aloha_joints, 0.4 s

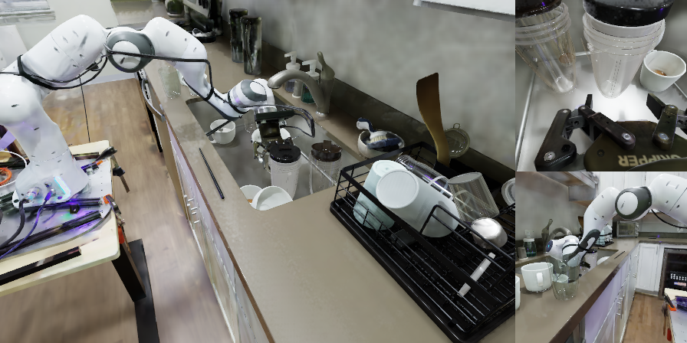R joints -2 59 -7 -71 -55 109 -52, 684 -278 -100, -18 -82 -55, -98 21 0, 87. Camera 298 -952 499, 33 71 -62, 91 -42 0
[-0.035, 1.023, -0.115, -1.239, -0.966, 1.910, -0.913, 0.99]

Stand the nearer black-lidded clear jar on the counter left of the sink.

[-0.060, 1.057, -0.119, -1.203, -0.969, 1.930, -0.926, 1.00]
